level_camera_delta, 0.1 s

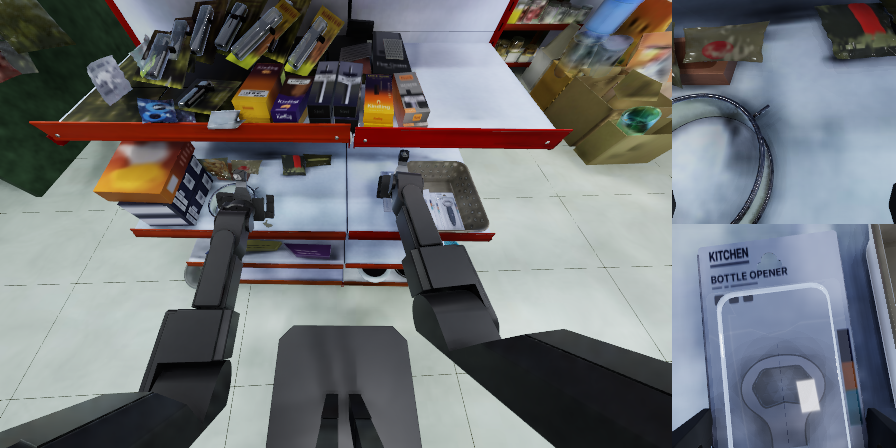R 186 556 443, 7 84 54, 99 1 -15, 69. L -255 517 388, -11 54 84, 99 14 4, 99. Base. Camera 656, 0 87 50, 100 1 0

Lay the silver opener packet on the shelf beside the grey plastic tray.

R488537499499499500493 L500500500500500500500 B500500500
